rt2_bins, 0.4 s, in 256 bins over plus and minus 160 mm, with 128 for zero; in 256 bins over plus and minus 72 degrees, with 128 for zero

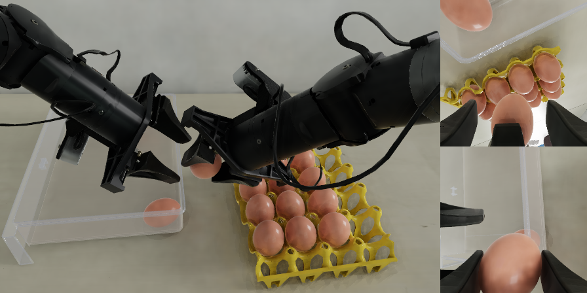R 355 17 129, 34 63 -70, 4 -75 -66, 45. L 363 59 138, 11 -64 -76, 94 -19 30, 55. Camera 14 3 457, 75 -1 -66, -1 -100 1

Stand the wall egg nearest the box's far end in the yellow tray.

0 151 72 125 109 141 107 154 181 157 124 164 113 92 112
